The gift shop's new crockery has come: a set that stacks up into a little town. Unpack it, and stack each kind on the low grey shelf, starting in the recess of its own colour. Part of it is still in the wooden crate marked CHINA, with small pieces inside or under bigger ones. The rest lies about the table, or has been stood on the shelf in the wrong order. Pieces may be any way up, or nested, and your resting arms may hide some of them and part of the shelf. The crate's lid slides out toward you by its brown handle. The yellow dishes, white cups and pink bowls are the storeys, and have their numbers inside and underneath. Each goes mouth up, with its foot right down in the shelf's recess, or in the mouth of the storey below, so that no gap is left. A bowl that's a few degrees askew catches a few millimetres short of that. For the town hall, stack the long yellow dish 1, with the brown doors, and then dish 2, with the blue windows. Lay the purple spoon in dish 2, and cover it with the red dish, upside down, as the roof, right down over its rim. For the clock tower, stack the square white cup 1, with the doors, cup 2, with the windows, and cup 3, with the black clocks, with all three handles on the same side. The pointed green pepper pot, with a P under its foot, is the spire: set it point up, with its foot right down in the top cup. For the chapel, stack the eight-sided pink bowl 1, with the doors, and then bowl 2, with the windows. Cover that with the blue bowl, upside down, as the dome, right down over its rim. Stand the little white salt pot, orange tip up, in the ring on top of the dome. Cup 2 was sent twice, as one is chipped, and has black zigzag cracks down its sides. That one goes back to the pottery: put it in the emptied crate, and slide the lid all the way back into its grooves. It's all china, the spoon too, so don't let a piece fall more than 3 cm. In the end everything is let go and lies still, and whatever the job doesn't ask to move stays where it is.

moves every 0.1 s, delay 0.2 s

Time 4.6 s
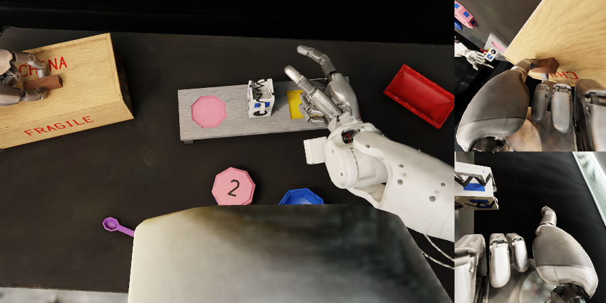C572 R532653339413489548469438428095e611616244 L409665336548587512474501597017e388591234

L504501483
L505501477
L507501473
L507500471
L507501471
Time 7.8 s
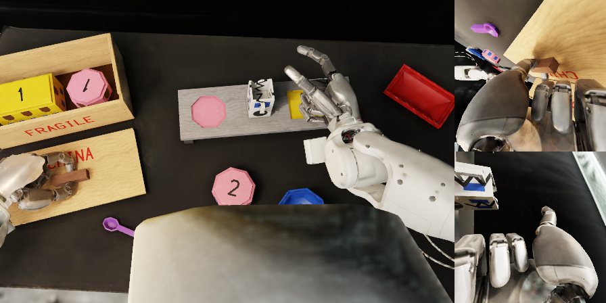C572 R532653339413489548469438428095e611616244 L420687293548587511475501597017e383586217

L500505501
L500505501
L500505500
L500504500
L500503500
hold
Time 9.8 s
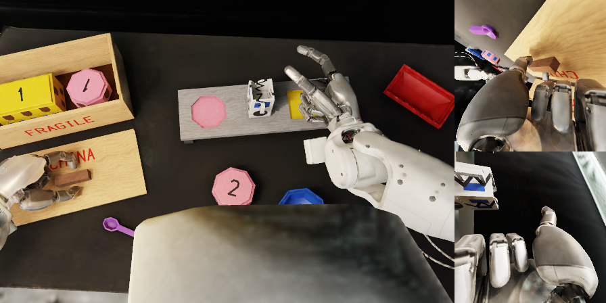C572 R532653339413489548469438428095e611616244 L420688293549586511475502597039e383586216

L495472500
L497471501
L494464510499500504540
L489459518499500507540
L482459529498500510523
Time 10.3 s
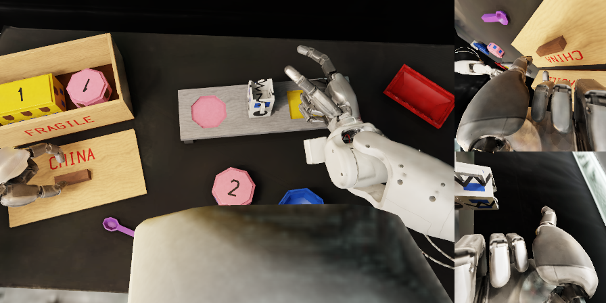C572 R532653339413489548469438428095e611616244 L418672294547587510475502597059e383580210

L478463537497500513505
L477469541497500515500
L477474542497500515500
L477478542497500514500
L477481542497500514500
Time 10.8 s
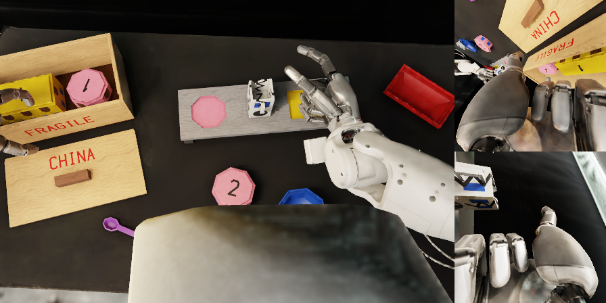C572 R532653339413489548469438428095e611616244 L406654313525597505475502597080e383580212

L479496540498500513500
L481509538498500513500
L488526526498500509500
L494537516499500505500
L497541506
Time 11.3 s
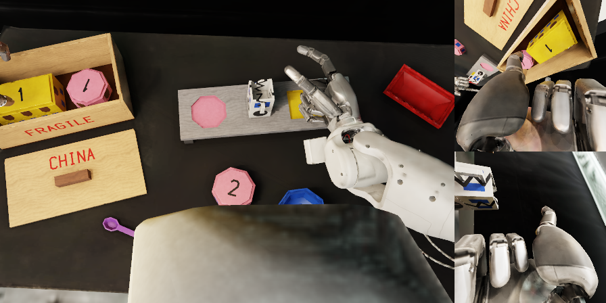C572 R532653339413489548469438428095e611616244 L395655333502600501474499597080e386587228

L500537502
L500524500
L501512499
L500504500
hold
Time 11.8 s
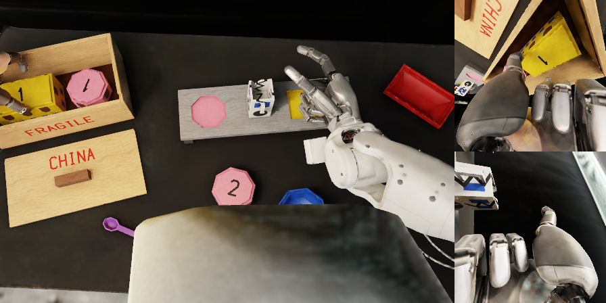C572 R532653339413489548469438428095e611616244 L395671334500600500474500597080e389591235

hold
hold
L499505501499500500500
L499510501
L501511500
L500510499
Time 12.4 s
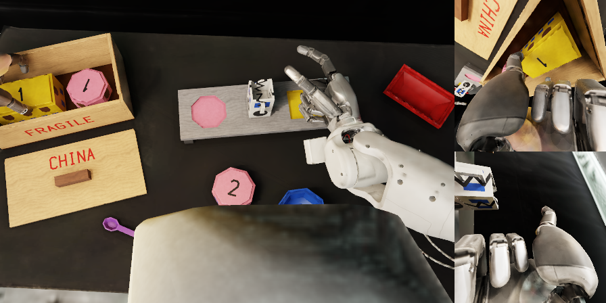C572 R532653339413489548469438428095e611616244 L394673334500600499474501597080e389592236

L500509499
L500507499
L501505500
L500503500
L500502500499500500460
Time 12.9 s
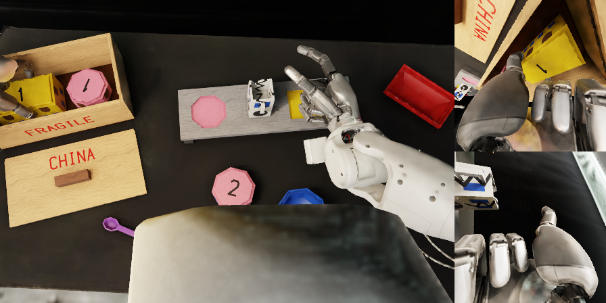C572 R532653339413489548469438428095e611616244 L394677334500600499474501597080e390594237

L500501500499500500460
L501500500500500500460
L501500499500500500460
L500500499500500500460
hold
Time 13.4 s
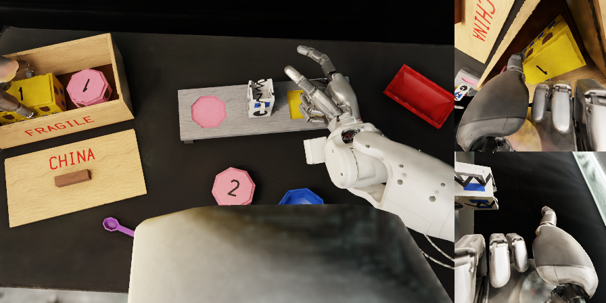C572 R532653339413489548469438428095e611616244 L394677334500600499474501597073e390594237

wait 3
R499500497500499499488 L500498500
R498500495501498499488 L500496500
R492501485503493496495 L500484501
R487501475505488494500 L500474501
R485501468506485493500 L502465501500500499490
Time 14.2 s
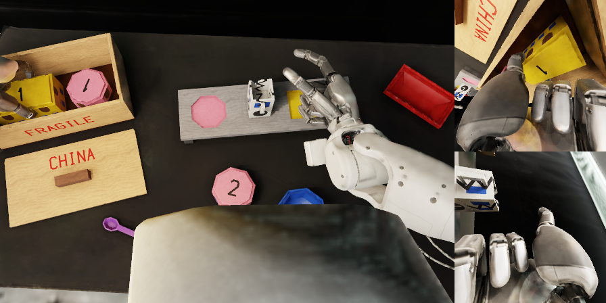C572 R530653336410490543471440425083e612615243 L395675334500600498474502597073e389592236

R482501463507483492500e509496492 L505460499500500498490
R481501463507483491500e508497492 L519455497499499491490
R480502463507483491500 L531453494498499484490
R473501470506486493500 L541460491498499479490
R466502476504489495500 L547468489498499477490
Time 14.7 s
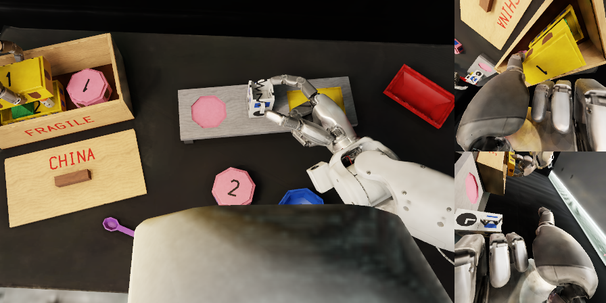C572 R520654317401502513488454412083e614613242 L403653332514599496474507596073e387587231

R464502487502494497500 L550482489498498476490
R465502496501498499500 L550492489497498476490
R476501499 L549499488497499476490
R487501499 L550500489497499476490
R495501500 L551502488497498476490
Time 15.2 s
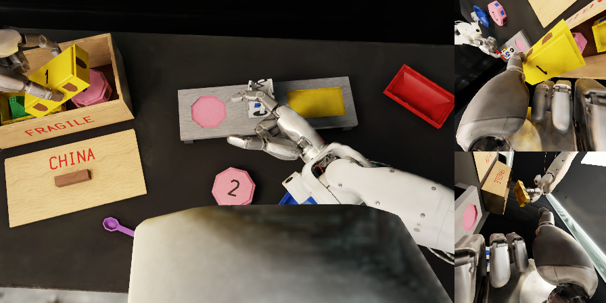C572 R503654311400506502495458409083e610614246 L430644326556582493478523595073e386587228

L552503488497498475490
L550504488497499475490
L551504489497499475490
L552505489497499476490
L552505488497499476490
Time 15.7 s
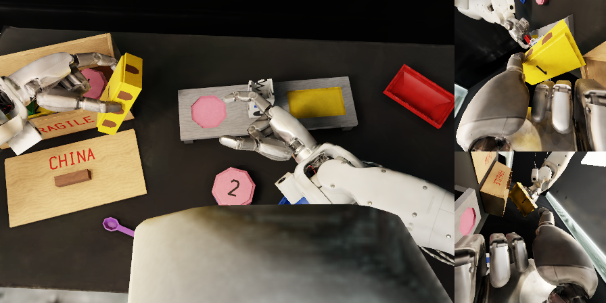C572 R502654311400506502495458409083e608615247 L457646320588547491489537592073e387592230

L552504488497499475490
L552504488497499475490
L545502489498499479490
L539501491498499482490
L524500495499499488490
